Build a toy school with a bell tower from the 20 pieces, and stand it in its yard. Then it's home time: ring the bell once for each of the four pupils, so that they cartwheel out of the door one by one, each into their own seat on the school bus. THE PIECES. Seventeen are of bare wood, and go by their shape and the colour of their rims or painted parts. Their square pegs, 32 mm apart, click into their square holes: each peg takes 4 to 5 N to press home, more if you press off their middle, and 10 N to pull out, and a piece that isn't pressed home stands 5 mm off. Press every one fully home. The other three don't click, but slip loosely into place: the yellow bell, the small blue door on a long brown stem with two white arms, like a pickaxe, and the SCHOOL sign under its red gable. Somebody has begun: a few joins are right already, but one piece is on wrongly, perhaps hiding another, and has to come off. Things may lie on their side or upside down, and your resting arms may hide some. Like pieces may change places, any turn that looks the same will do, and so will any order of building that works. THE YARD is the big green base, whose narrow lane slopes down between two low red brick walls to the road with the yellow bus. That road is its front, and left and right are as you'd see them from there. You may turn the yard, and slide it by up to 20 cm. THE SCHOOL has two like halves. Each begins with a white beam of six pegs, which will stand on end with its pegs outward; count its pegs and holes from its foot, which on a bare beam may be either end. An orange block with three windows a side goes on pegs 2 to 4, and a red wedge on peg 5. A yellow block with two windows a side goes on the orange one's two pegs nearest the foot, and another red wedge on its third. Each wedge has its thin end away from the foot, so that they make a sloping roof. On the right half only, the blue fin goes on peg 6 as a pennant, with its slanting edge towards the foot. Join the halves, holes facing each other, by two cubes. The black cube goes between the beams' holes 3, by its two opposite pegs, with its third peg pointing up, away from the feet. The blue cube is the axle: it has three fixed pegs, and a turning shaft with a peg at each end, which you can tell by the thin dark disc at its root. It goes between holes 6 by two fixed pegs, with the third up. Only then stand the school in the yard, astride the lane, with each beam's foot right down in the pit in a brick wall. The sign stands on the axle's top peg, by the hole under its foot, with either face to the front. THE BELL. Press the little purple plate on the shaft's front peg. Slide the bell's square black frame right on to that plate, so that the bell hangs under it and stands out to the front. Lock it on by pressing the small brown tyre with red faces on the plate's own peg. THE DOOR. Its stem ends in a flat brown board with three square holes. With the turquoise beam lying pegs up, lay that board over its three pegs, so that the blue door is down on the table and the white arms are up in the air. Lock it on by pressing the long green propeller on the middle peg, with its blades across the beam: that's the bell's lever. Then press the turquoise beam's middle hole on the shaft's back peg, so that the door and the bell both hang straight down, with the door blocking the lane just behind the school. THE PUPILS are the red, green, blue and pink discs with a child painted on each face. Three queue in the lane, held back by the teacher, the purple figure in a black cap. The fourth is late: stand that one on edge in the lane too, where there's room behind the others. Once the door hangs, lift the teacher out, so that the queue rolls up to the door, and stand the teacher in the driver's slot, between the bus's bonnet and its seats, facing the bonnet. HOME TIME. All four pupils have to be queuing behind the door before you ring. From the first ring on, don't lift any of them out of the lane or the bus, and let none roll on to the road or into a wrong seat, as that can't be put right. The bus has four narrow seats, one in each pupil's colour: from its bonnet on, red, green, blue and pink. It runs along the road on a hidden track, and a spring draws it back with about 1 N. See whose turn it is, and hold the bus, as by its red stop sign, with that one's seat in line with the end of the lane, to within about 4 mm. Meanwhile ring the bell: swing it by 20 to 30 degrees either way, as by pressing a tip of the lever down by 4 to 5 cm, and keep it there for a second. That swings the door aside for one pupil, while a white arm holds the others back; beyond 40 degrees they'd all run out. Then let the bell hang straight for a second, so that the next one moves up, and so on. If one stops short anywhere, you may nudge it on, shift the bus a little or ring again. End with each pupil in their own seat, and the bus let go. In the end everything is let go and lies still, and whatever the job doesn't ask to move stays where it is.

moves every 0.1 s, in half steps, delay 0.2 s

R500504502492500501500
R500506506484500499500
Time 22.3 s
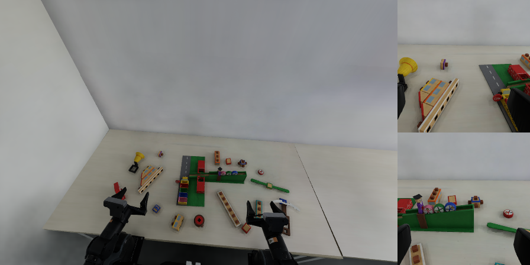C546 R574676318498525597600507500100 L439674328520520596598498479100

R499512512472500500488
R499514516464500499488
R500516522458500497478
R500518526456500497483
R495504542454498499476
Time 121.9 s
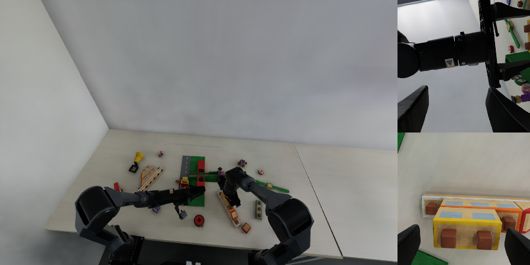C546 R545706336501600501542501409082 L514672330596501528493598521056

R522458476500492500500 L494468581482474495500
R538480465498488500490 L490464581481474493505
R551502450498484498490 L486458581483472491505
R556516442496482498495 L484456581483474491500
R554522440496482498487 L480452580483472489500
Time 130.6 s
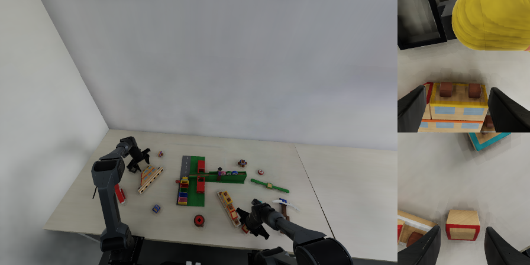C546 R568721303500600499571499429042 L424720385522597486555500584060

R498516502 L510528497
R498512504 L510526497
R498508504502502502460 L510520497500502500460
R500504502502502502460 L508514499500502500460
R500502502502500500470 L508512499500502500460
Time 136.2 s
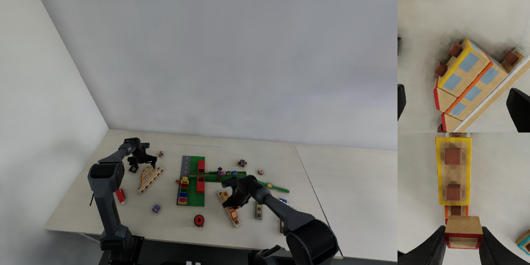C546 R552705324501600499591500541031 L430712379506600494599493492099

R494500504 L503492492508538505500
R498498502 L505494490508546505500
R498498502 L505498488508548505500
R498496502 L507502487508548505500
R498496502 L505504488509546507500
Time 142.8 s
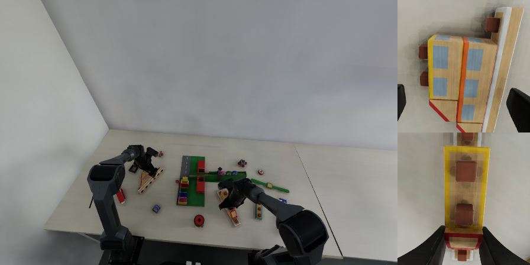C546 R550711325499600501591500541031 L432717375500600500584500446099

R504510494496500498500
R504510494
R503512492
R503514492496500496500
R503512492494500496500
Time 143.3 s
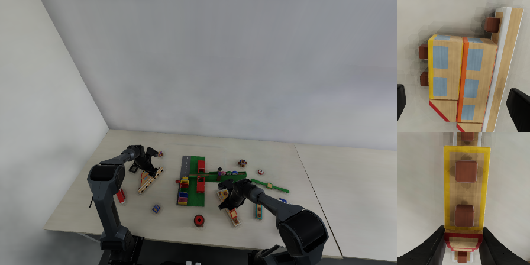C546 R550711325499600502591500541031 L432717375500600500584500446099

R504508494
R504508494
R504510494
R504510494
R504508494
R504508494
R504510494
R504510494
R504508494
R504508494
R504510494
R504508494
R504508494
R504510494
R504506496498500498500
R502504498
R500502500500500498500
R500500500500500500500
R500500500500500500520
R500500500500500500520
R498498502502500500511
R497496508
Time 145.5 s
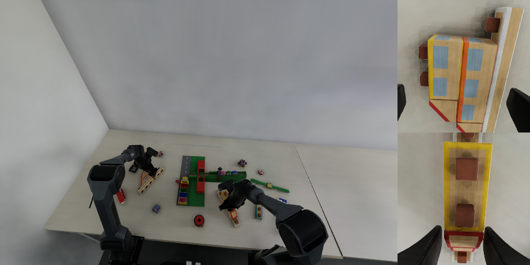C546 R551712324500600500591500541049 L432717375500600500584500446099

R497494508
R497494508
R497490508
R497486508
R498486506
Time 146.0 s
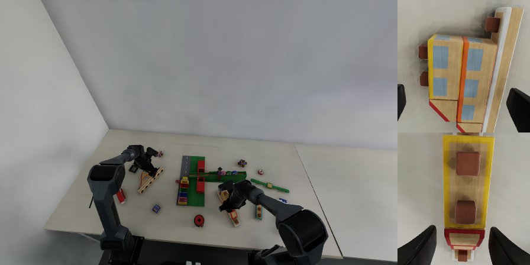C546 R550712324500600501591500541050 L432717375500600500584500446099

R498490504
R500492504
R500492504
R500492504
R500492504
R500494504
hold
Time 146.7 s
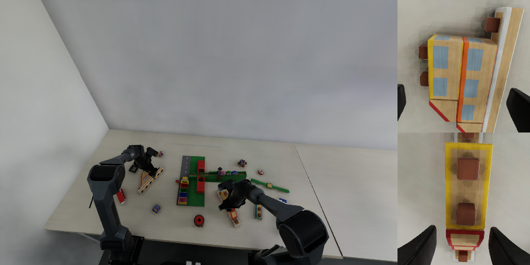C546 R550711325499600501591500541050 L432717375500600500584500446099

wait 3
L502508498500502500500
L502516496500504502500
L502526496
L502528498
L500520500
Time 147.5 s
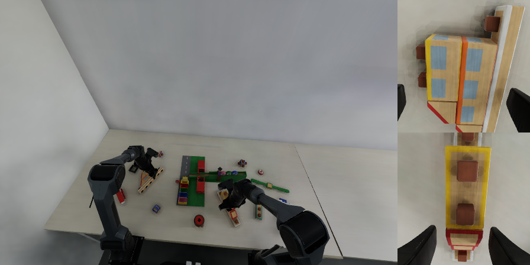C546 R550711325499600502591500541050 L432719374500600500583500445099

L500516502
L500514502
L500516502
L500514500
L500514500
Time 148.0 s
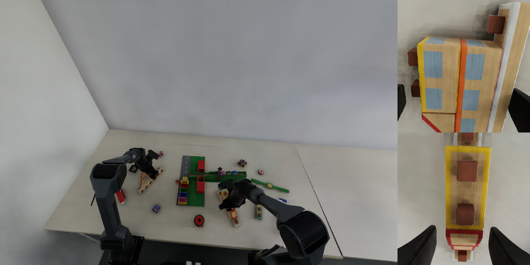C546 R550711325499600502591500541050 L432723374500600500583500445099

L500514500
L500512502
L500508502500502498460
L500504502500502498460
L500502502502500500460
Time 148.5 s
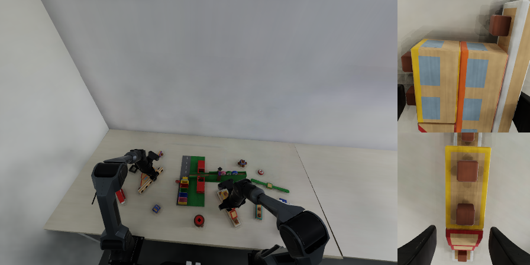C546 R550711325499600502591500541050 L433726374500600500583500444090

L500500502502500500460
L500502502500500500460
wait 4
R500476498 L500478500
R500454498 L500454500
R478442502505502508500 L514438499500490496490
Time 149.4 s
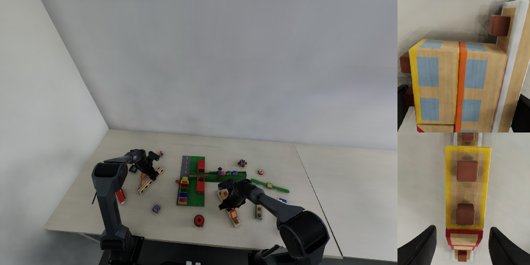C546 R550710325499600502591500541050 L433726374500600500583500444090

R460444501511506515500 L528424502502478494490
R436460503518510527500 L544432505501466492490
R420474502521514535500 L556444504499456488490
R414480504523516538500 L562454502499452486490
R412482506523518542500 L564458499499450486490
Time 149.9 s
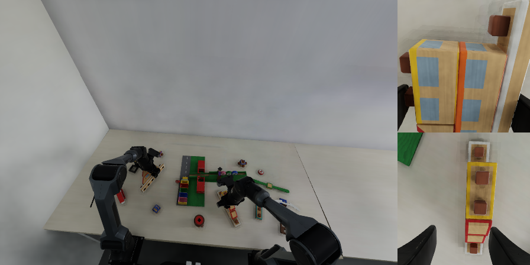C546 R542699325489599511592506539050 L438718374503600500590497456090

R418478506523518542500 L566458497497452486490
R422476506521520543500 L566458497497452486490
R428472505521522543500 L566458495495452484490
R434468505519524543500 L564458495495452484490
R440466506517524543500 L564458493493452484490
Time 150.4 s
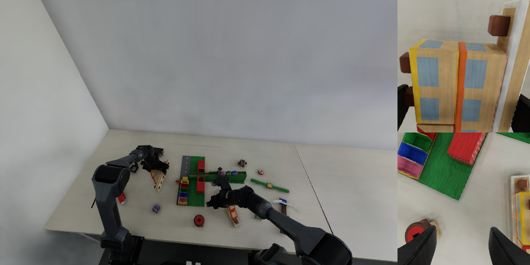C546 R524694325463588530591528530050 L452714373511599499599489490090

R444466508515526545500 L566458491493452484490
R449466510513526543500 L565458489491452485490
R455466511513528543500 L565458487491454485490
R461468515511530543500 L565456485489454483490
R467468518509532541500 L565456483487454483490
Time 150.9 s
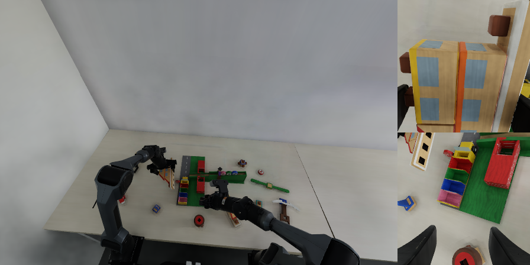C546 R514689326447573543585549521050 L463711371519598497596482520090

R473472522507534540500 L565456481487454483490
R478476524507536538500 L567456479487454483490
R486486527507540536500 L565456477485456485490
R492496531506540532500 L565456477483456485490
R500504532506542528500 L564454475483456483490
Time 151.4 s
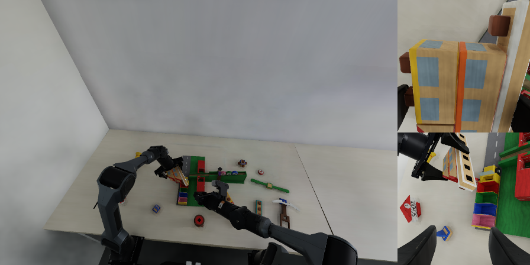C546 R507682329440555558571570506050 L475707367528596495583478551090

R506508534506544528500 L564452473483456483490
R516510533510546523500 L564452469481458483490
R522512532514546521500 L562454470479458483490
R528510534517546517500 L562452470479460485490
R530508532517542515500 L558452470479462485490
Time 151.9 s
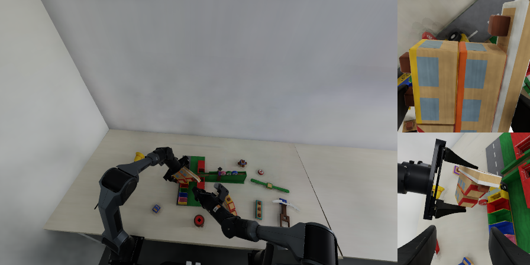C546 R506683334450541576556583492050 L487704362537592492563481576090

R528506524515530509500 L544456477485472489490
R516506527510520505500 L536460477487478489490
R508508531508512501500 L531462480487480491490
R502508532506508500500 L529462482489482491490
R500504530506506500500 L527464482489484491490
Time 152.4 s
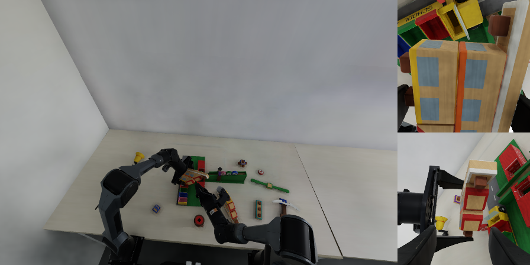C546 R509685338462533587548587488050 L495701357544589490545488588090

R502500524506504500500 L521464486493488492490
R503500518506504500500 L519466487493490492490
R505498514506504498500 L519466487493490492490
R507498510506504498500 L521464486493490492490
R507496510506504498500 L521464486493490492490
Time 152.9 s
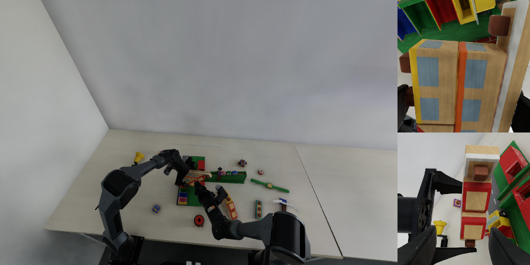C546 R508687342463532587547587488050 L498700355546588489536492593090

R509498509506504498500 L517466489496494494490
R509498507504502498500 L512468493500498494490
R507498508 L508470495
R504500504 L508470495
L508472495
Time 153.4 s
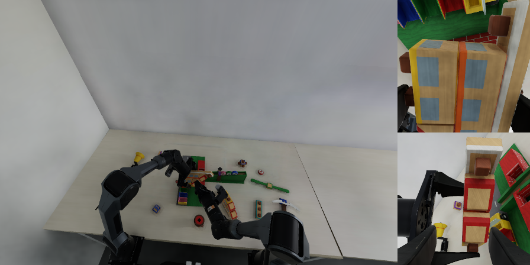C546 R508686343464531588547587488050 L500699354548587489533495594090

L506472496
L506476496
L504484498
L502494498
hold
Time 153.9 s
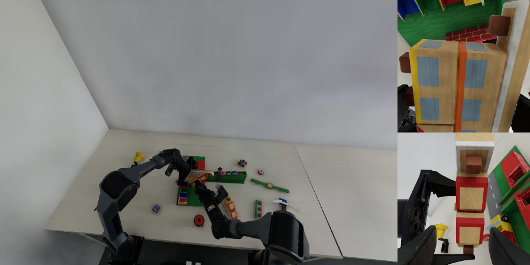C546 R508686343464530588547587489050 L501695354550586489533493594090

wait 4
R499506512502502498500
R498512526504502496500
R492512533
R484502535
R480498533502500506500
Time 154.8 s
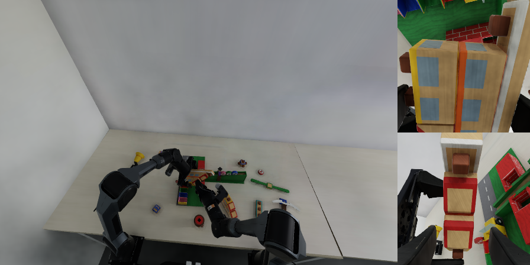C546 R509689346466532589551585489050 L501695353550586489533493594090

R482498531502500506500
R485498521
R485498519
R487498517
R487498519
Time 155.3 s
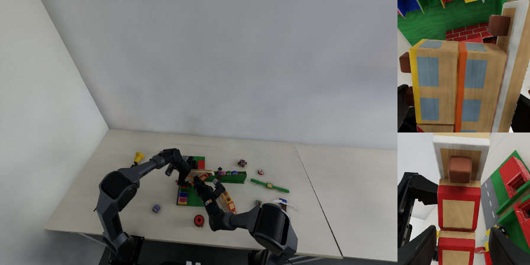C546 R507690351466530589551585490050 L501695353550586489533493594090

R487498515
R487500515
R487502515
R489502513
R491500509498500504460
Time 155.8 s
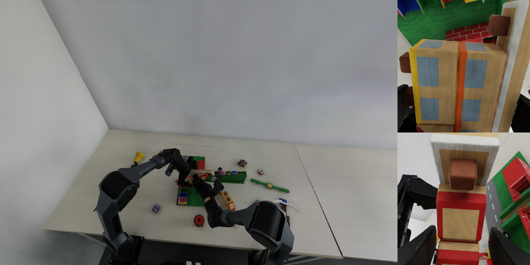C546 R506691354466529589551586491050 L501695353550586489533493594090

R490498505498500504460
R492498503498500504464
R496502500496500504470
R496502500496500504470
R496502500496502504470
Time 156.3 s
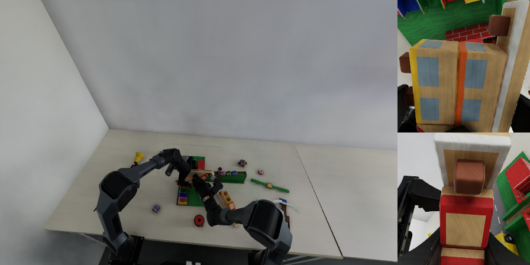C546 R505690355466528590550586492031 L501695353550586489533493594090

R496502500
R496502500
R496502500
hold
hold
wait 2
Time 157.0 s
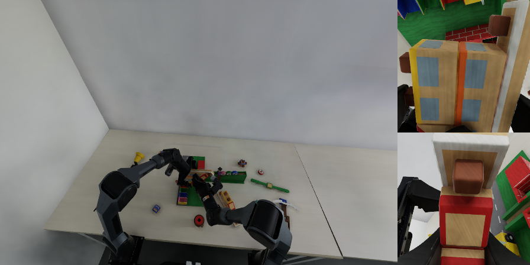C546 R505690355466529589549586491031 L501695354550586489532493594090

L502498500498500500514
L502498498498500500510
L502498498500500500508
R500490502
R500482502508500499490 L494506506
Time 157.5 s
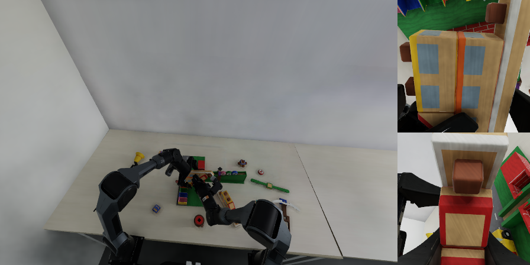C546 R505693355466532588549586487031 L502694353550586489533493594099

R500482502508500499490 L494506506
R502482504506500500490 L496506504
R502486504 L496506504
R500488502 L498504504
R500492500 L498504502
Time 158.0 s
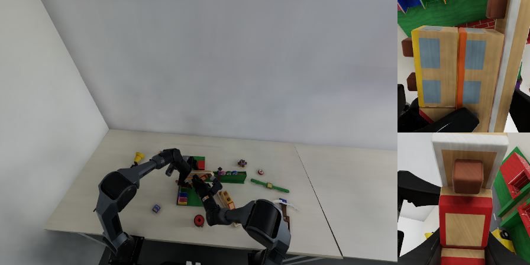C546 R505692355466531589550586489031 L502694353550586489533493594099

R500494500 L498504502
L498504502
hold
hold
hold
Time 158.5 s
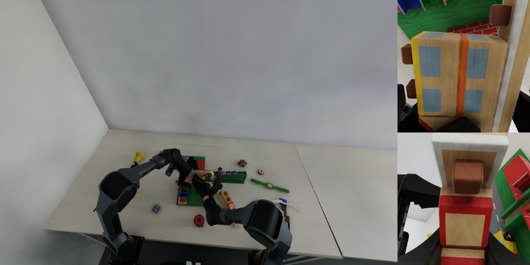C546 R505691355466530589549586490031 L501695353550586489533493594099

hold
L488482503
L478462506
L471438510502500500500
L467418512506502498500
L471422512508502497500
R492502499502494496490 L475422520516502495500
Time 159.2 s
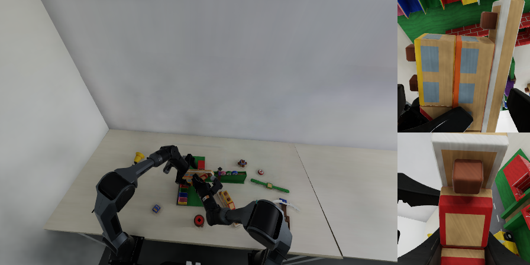C546 R505691355466530589549586490031 L498688355550586490532492594099

R484502497501490492490 L480422525524502492500
R478502496501488490490 L484424529528502492500
R467502492503482484490 L464434525532504496500
R457504487502476478490 L443444522536504501500
R459504487503476480490 L443458516530504504500
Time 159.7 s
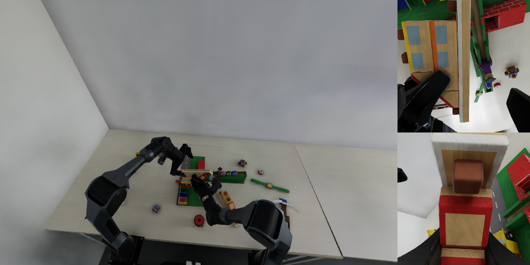C546 R503691355463530588554584494031 L493674361553585502532478592099

R459504487503476480490 L434474509531504508500
R459504485502474478490 L426484503531504510500
R459502485504474478490 L424488501531504512500
R461502483504474478490 L419492496531504514500
R461502483506474477490 L417496492529504518500
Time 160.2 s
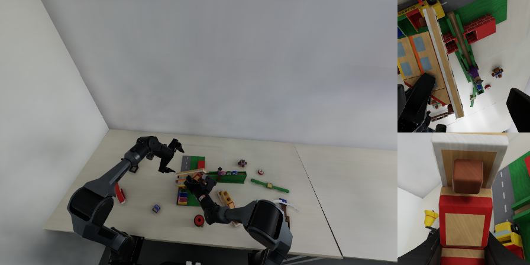C546 R495691353454534582566575506031 L478668363549585518535462586099

R461502483506474477490 L417500488529504518500
R463502483506474477490 L419504484527506520500
R463500483508474477490 L418508480528506522500
R465500482508474477490 L420510478526506522500
R467500480508474477490 L422514473526506524500
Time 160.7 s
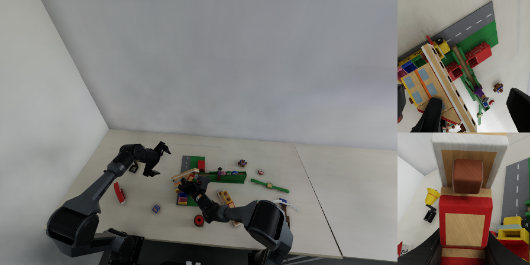C546 R489691350447537576574564521031 L461669360539587531543453577099

R467500480510474475490 L422516471524508524500
R469502480510476477490 L428516471524508524500
R469500480510474477490 L429518467522508527500
R471500480510474477490 L431520465522508529500
R473500482510476477490 L438518468520506527500
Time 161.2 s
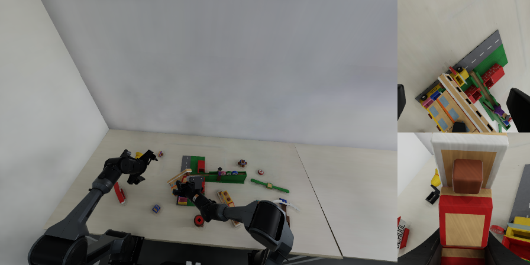C546 R483691347440540570578550538031 L445673353526587542553451569099

R473500480512474475490 L442514470520508527500
R470500478516470473490 L444512472520508529500
R468500476518466469490 L463506481516506521500
R468500476520466469490 L481502493511504511500
R472502476520466469490 L494498500508502503500
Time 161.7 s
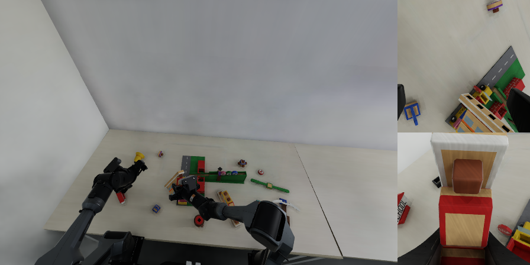C546 R478691344435545562576532556031 L433677346513585550564454561099

R474502478522466468490 L498496502506502502500
R475504480522466468490
R477504482522466468490 L502496502
R479506483522468468490
R481510485522468466490
